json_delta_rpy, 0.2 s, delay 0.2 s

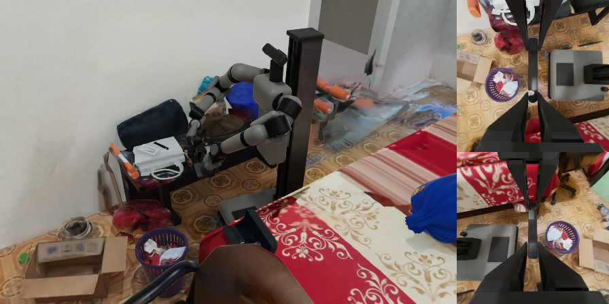R 361 -9 259, 0 72 -69, 100 0 1, 19. L 360 87 256, 1 -50 -87, -100 -1 0, 16. Camera 763 1490 1386, -29 -77 -56, -94 35 0

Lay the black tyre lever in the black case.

{"right": {"grip": 0.47}, "left": {"position": {"x": -0.9, "y": 1.0, "z": -0.1}, "rotation": {"roll": -0.1, "pitch": 0.1, "yaw": 0.0}, "grip": 0.00}}
